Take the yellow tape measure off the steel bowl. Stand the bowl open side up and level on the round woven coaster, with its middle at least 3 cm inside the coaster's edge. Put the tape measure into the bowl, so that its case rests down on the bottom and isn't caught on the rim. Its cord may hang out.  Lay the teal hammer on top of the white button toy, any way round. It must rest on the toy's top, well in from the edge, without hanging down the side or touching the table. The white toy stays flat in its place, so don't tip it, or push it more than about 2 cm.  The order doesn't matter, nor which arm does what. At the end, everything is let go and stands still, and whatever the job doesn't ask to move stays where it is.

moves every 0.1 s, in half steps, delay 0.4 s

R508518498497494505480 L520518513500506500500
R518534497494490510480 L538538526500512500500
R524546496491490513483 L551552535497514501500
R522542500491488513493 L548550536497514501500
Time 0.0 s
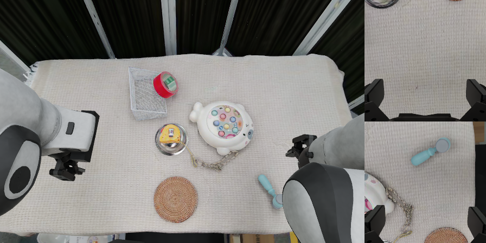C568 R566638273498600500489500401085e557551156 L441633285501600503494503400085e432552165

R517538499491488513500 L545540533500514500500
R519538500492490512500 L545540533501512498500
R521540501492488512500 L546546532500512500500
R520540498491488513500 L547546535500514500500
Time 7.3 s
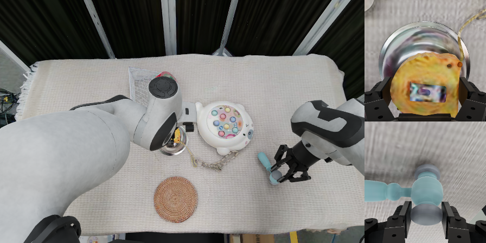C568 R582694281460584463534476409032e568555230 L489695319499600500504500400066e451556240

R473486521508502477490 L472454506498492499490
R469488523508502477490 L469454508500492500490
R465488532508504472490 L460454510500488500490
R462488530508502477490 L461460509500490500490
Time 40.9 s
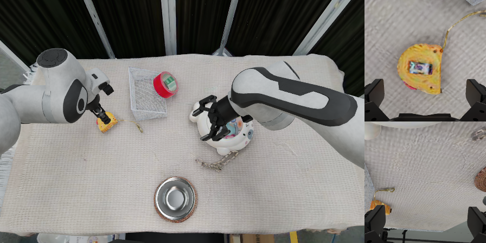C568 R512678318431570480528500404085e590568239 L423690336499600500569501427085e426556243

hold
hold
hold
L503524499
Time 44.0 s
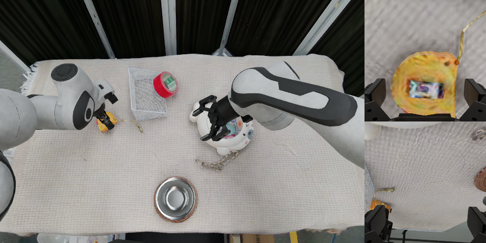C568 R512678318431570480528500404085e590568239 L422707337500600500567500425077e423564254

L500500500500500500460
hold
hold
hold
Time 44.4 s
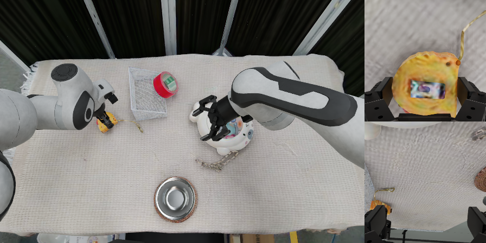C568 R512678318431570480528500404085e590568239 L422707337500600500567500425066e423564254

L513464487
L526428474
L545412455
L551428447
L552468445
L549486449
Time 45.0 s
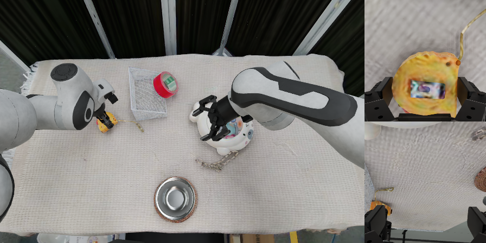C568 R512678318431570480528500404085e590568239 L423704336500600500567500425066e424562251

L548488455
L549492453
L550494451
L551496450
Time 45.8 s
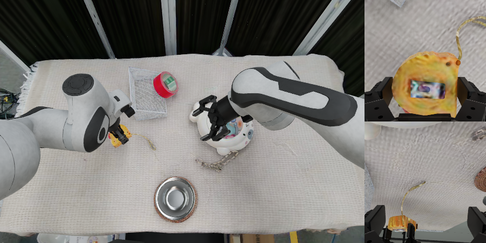C568 R512678318431570480528500404085e590568239 L444691316500600500566500425066e434550231

L539494465
L531494470
L534498465
L553498446
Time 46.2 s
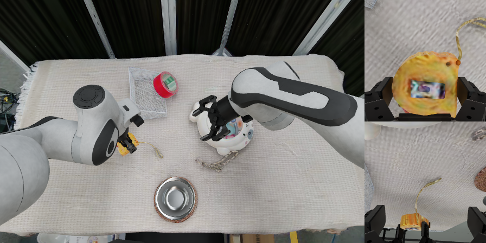C568 R512678318431570480528500404085e590568239 L451691308500600500566500425066e437548226

L537494464
L531494470
L535498463
L556498446
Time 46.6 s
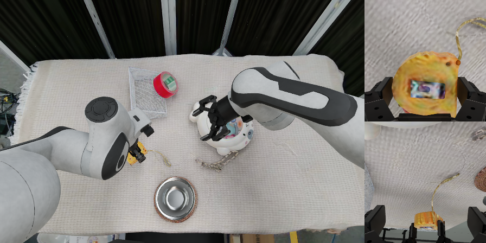C568 R512678318431570480528500404085e590568239 L460690300500600500566500425066e440546220

L537496464
L530496472
L534498465
L554496445
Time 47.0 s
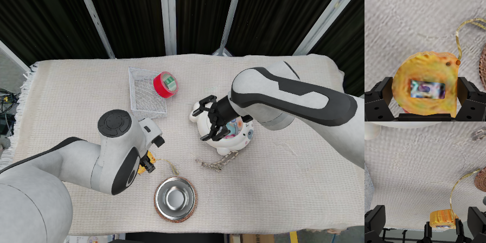C568 R512678318431570480528500404085e590568239 L468690292500600500566500425066e443545215

L538494463
L529496469
L535500463
L551498450
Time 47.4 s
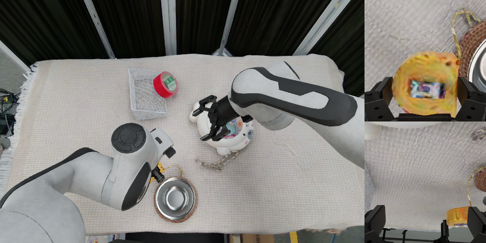C568 R512678318431570480528500404085e590568239 L476690284500600500566500425066e445545209

L537496464
L521496478
L520498480
L527498472
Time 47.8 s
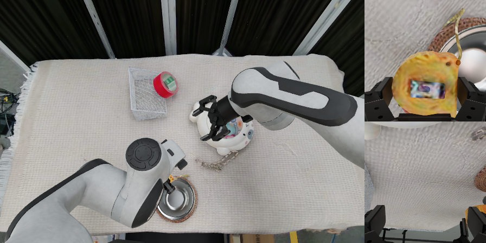C568 R512678318431570480528500404085e590568239 L484689276500600500566500425066e446545204

L522496476
L512498484
L512500489
L512498489
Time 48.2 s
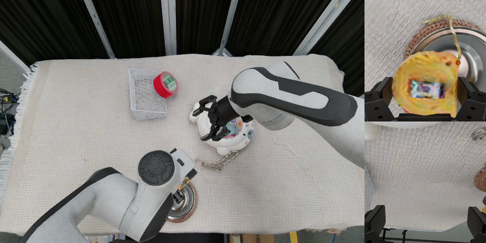C568 R512678318431570480528500404085e590568239 L490689270500600500566500425066e447545200

L512498489
L511498490
L512498489
L507498493
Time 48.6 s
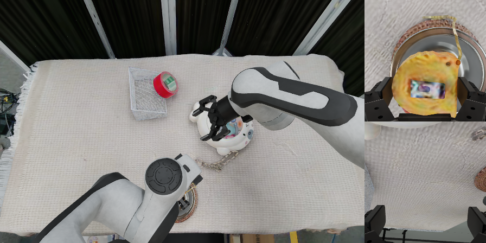C568 R512678318431570480528500404085e590568239 L493689267500600500567500425066e447545198

L502498497
hold
hold
hold
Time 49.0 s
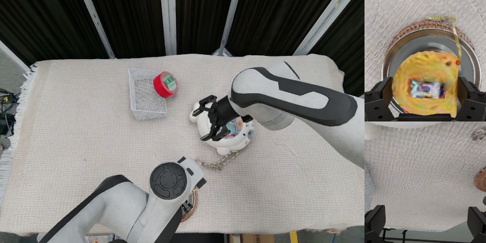C568 R512678318431570480528500404085e590568239 L495689265500600500567500425066e447545197

hold
hold
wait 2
L499520497
L498536496
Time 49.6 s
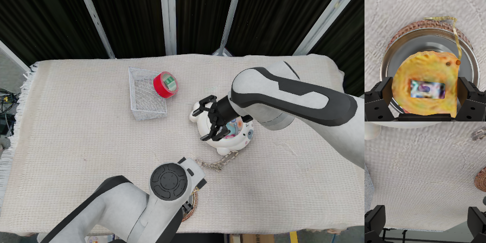C568 R512678318431570480528500404085e590568239 L495688265500600500567500425066e447545197

L498536496
L499528502
L501522503
L503526499
L502524501
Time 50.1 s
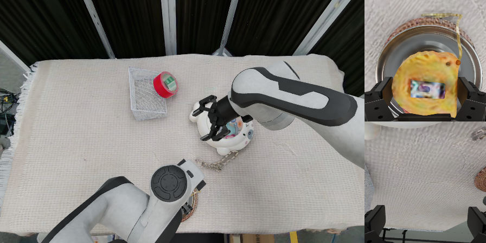C568 R512678318431570480528500404085e590568239 L494693264500600500566500425066e448545201

L501516503
L502514501
L503516499
L503518499
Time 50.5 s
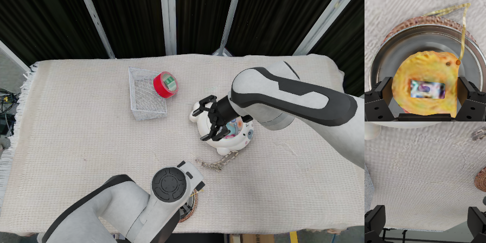C568 R512678318431570480528500404085e590568239 L494697264500600500567500425066e449546209

L503514499
L503508499
hold
hold
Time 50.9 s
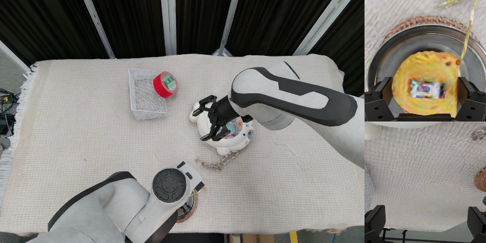C568 R512678318431570480528500404085e590568239 L494700264500600500566500425066e450546213

hold
hold
hold
hold
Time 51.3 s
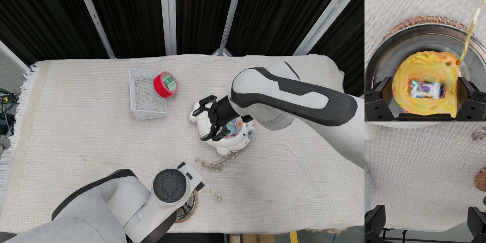C568 R512678318431570480528500404085e590568239 L494701264500600500567500425066e449547216

hold
hold
hold
hold
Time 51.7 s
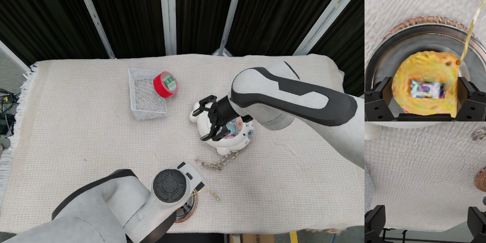C568 R512678318431570480528500404085e590568239 L494701264500600500567500425066e449547216

hold
hold
hold
hold
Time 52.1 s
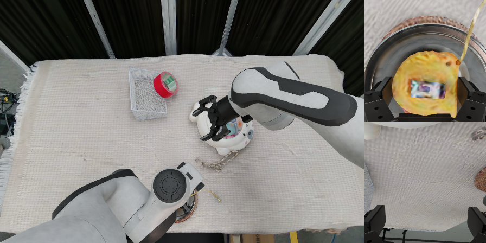C568 R512678318431570480528500404085e590568239 L494701264500600500567500425066e449547216

hold
hold
hold
hold
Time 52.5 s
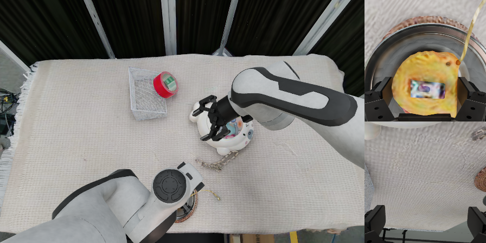C568 R512678318431570480528500404085e590568239 L494701264500600500567500425066e449547216

hold
hold
hold
hold
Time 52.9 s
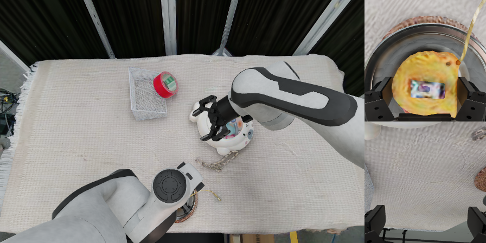C568 R512678318431570480528500404085e590568239 L494701264500600500567500425066e449547216

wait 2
L500500500500500500514
L500500500500500500507
L500500500500500500507
hold
L500480500
L500462500
L499428497
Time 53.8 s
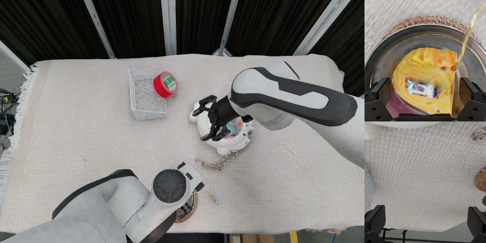C568 R512678318431570480528500404085e590568239 L494701264500600500567500425072e449547216

L500412496
L499404497
L498406499
L499448497
